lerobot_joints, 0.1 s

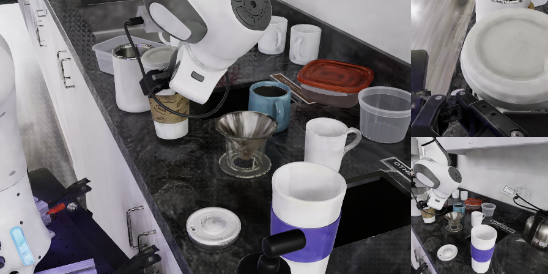R joints -4 -10 -12 -156 57 119 36, 366 65 105, 8 76 -65, 100 -8 3, 79. Camera -123 -698 512, 53 69 -50, 80 -61 0
{"j1.pos": -4.5, "j2.pos": -9.7, "j3.pos": -11.6, "j4.pos": -156.3, "j5.pos": 57.2, "j6.pos": 119.4, "j7.pos": 36.2, "grip.pos": 90}

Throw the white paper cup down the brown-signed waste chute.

{"j1.pos": -5.4, "j2.pos": -13.2, "j3.pos": -12.0, "j4.pos": -157.6, "j5.pos": 53.9, "j6.pos": 117.4, "j7.pos": 40.0, "grip.pos": 90}
